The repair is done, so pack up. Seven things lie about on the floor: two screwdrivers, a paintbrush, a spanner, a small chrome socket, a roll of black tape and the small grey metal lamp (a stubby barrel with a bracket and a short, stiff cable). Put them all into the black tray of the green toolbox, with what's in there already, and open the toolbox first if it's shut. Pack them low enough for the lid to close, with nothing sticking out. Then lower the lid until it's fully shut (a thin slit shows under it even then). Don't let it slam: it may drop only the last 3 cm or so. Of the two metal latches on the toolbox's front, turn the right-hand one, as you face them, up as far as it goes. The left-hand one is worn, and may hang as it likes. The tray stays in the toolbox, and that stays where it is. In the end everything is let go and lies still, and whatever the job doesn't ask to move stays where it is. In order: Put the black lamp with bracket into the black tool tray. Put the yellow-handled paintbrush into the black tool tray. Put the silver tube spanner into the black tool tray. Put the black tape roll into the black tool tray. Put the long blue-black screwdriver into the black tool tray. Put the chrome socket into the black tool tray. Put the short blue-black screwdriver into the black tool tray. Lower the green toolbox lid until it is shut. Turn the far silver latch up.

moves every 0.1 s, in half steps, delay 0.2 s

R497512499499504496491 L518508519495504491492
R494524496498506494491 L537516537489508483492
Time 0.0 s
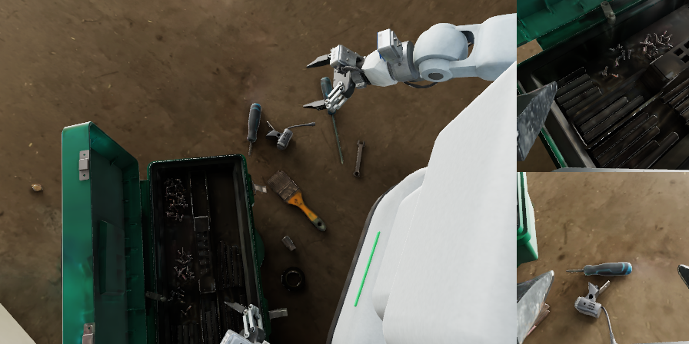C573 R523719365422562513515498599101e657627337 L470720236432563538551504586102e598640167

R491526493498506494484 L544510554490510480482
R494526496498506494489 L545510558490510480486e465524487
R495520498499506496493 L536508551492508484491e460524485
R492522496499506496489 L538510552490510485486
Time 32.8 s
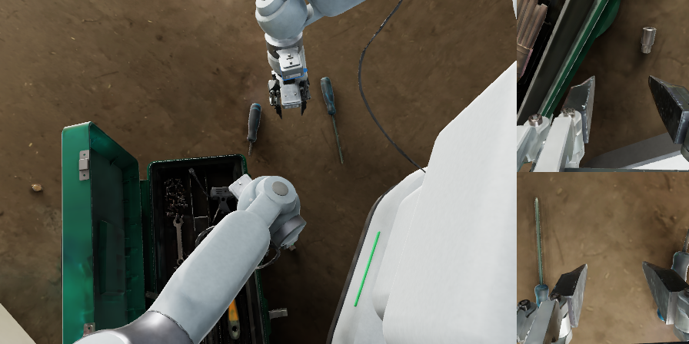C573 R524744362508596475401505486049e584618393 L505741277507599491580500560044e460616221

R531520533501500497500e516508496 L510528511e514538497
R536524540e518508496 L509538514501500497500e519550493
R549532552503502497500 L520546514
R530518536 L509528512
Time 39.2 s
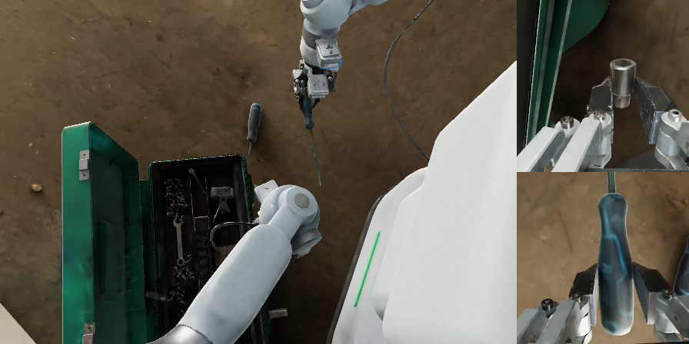C573 R529745364491596473401488489029e597612393 L506745272499599486592506539019e465629216

R452482458e483528494 L491478482497510503490
R438478442 L486474480497510503490e483458511
R461486457 L491482486499506503490e485458518
R456484463 L490482485499508503490
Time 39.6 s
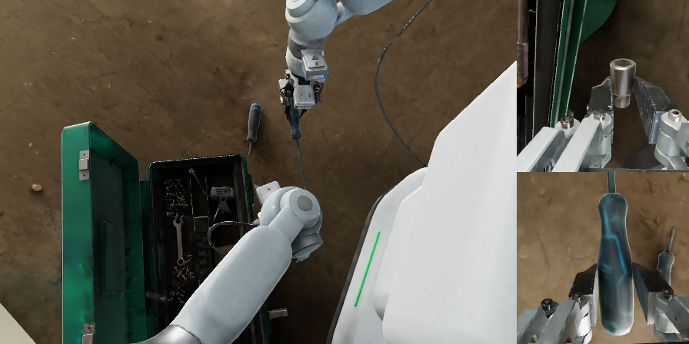C573 R520742355491596473401488489029e593616393 L505741269497599484594508533019e462623217

R452482458 L490482478497510503490
R437476445 L486480473497510503490
R456482461 L489486483499506503490e490466508
R458484462 L489486481499506503490e490462512
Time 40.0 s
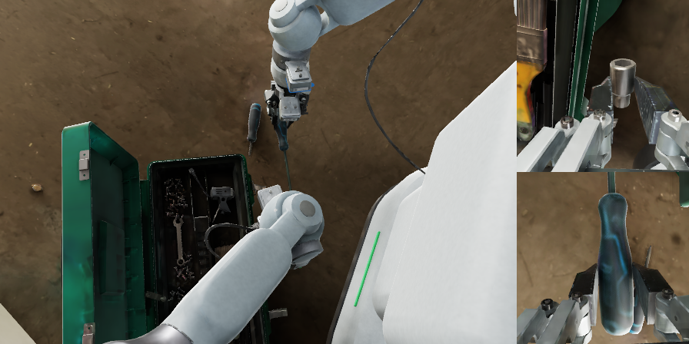C573 R512739347491596473401488489029e588620392 L503737266494598483596511527019e460617218

R452482458 L488482479497508503490
R439476444 L486480473497510503490
R456482463e474526488 L490486480497506503490
R459482464e474528486 L488490479497504503490e494468507
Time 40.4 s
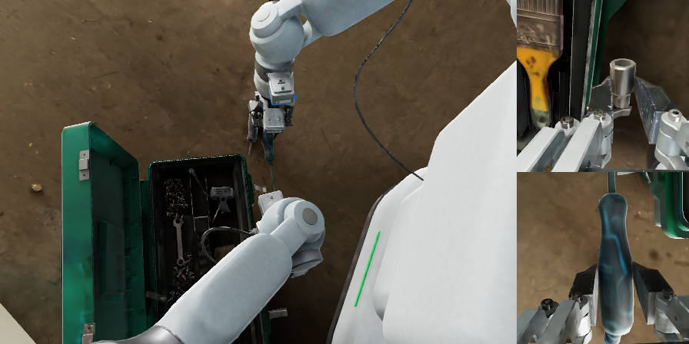C573 R503736339491596473401488489029e581624390 L500734262491598483597513522019e458611218

R452484458 L485492476498506501490e492462507
R441480445 L480492469499508503490
R455484465 L485496476
R458484468 L489496476498504501490
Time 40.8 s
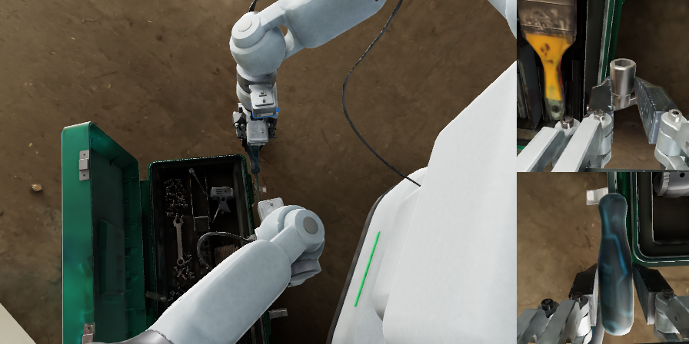C573 R494733331491596473401488489029e574629388 L497732258489598482597515518019e457606218

R452482462 L485494476498506501490e495464508
R440476448 L482492468497506503490e494456513
R458484467 L484492480497506503490
R458488468 L484498480
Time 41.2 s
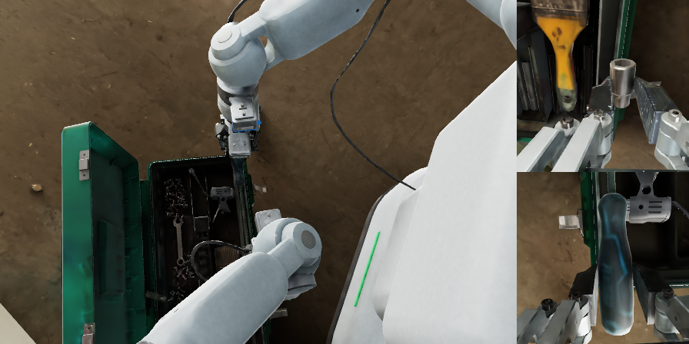C573 R486729323491596473401488489029e566632385 L495731253487597481598516514019e456602216

R451488461 L479504478
R441484445 L474506471499502503490e498470501
R461490465 L484502480e499468520
R462500467 L480500482
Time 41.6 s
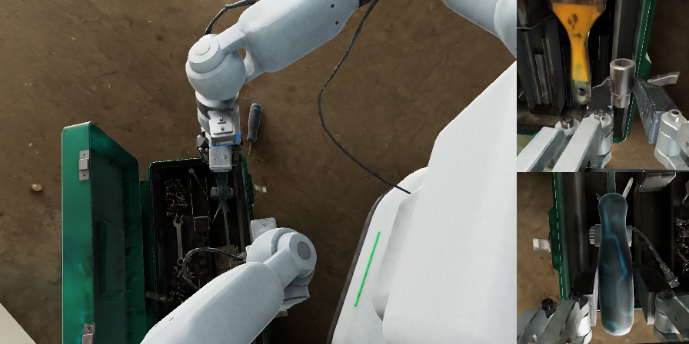C573 R477727315491596472401487489029e557635380 L492732248486597481598516513019e456597215

R454506457 L476504477498502501490
R446504441 L472504472498504501490
R463504465 L480504482e500474513
R466512466501500502490 L484510485e499480522
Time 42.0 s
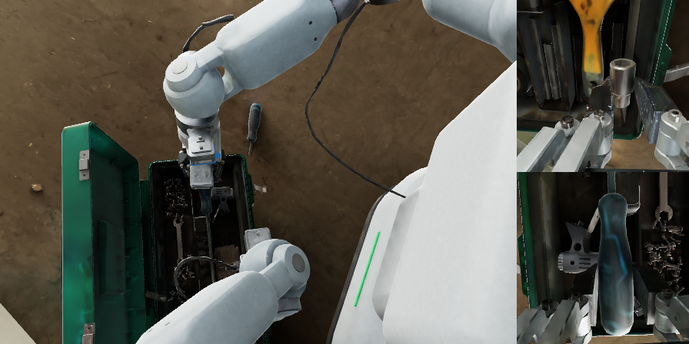C573 R469727306490596472402487489029e548638374 L488732245485597481598517510019e456593216

R459520458 L482516485
R456518446 L479520482
R465514464 L484516487
R473520480 L490514489e501498515
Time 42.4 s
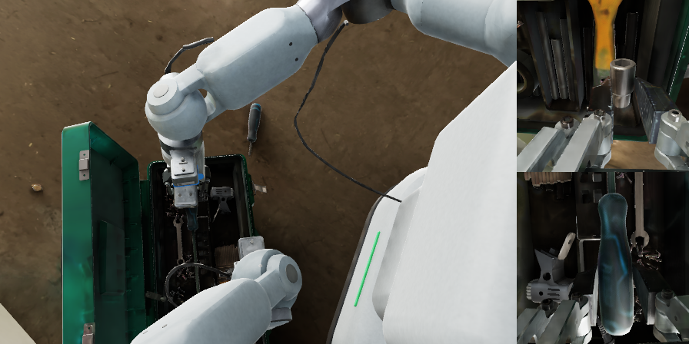C573 R462730297490595472402486488029e540640368 L485735242485597481598517509019e456591217

R479524482 L490512491e501496519
R482524481 L486510492499502503490
R487522483 L487508494
R491518486 L492508495
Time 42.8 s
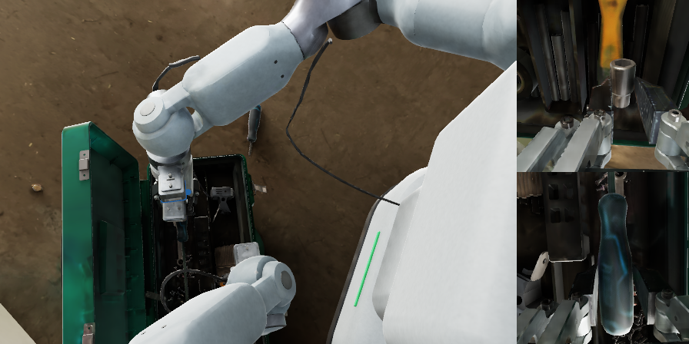C573 R457734294490596473402486489029e535642362 L483737240485597480598517509019e456591218

R492514490 L493508494
R492512490 L496506495
R494512489 L496506495
R493512488 L496506495
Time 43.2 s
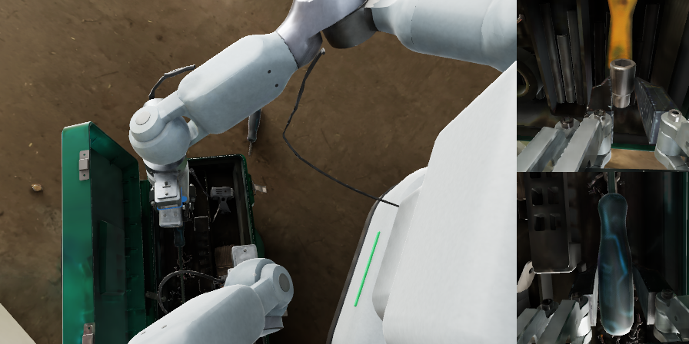C573 R455737293490596473402486489029e533643359 L482738240484597480598518509019e456592218

R493512488 L495506493
R497508491 L496504495
R500504494 L497502497e502498510
R500502496 L499502498e500496511
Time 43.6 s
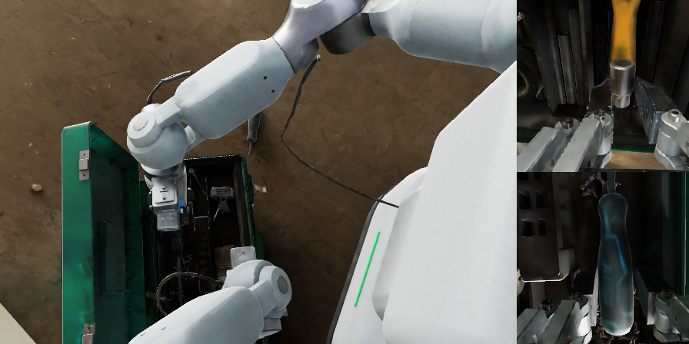C573 R454738291490596473402486489029e532643358 L482739239484597480598518509019e456592218

R499500496
R499500496
R500500496
hold
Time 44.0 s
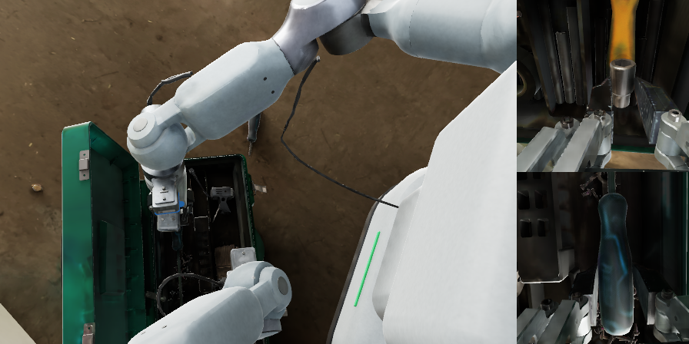C573 R454739291490596473402486489029e532644357 L482739239484597480598518509019e456592219

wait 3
R499500498498500501514 L498500501500500500514
R500500500498500501510 L498500501500500500510
R501500502500500500508 L500498500500500500508
R499498503
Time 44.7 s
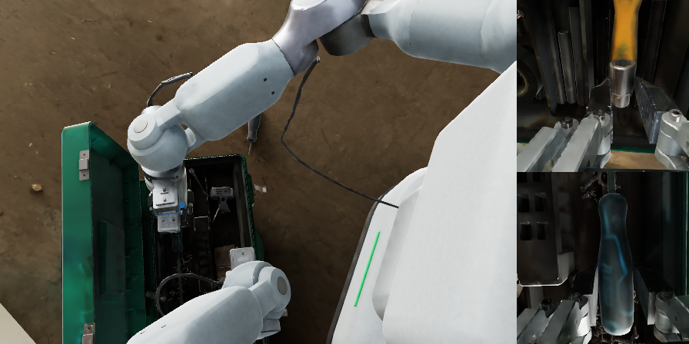C573 R454739290489595472402486488037e532644357 L481739239484597480598518509027e456591219

R507472512 L504490500
R512444521 L509480501
R515442541500504500500 L510476503502502499500
R521454552500506500500 L510480503
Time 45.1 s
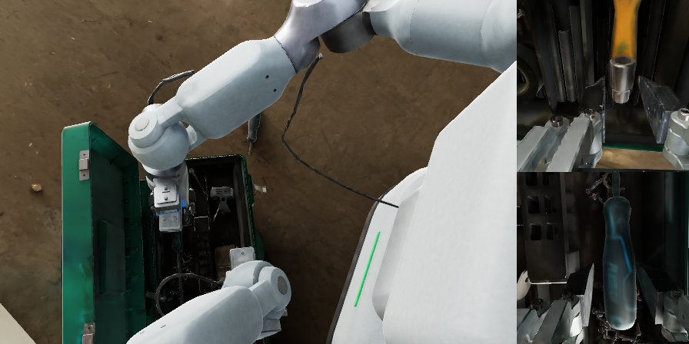C573 R456734292490596473402487489037e534642361 L482738239484597480598518509027e456590219

R529466560501506497500 L507482502
R529476560499506498500 L511482502502502499500
R529488562499508498500 L515482505502504499500
R533498567500508496500 L517484505504504499500
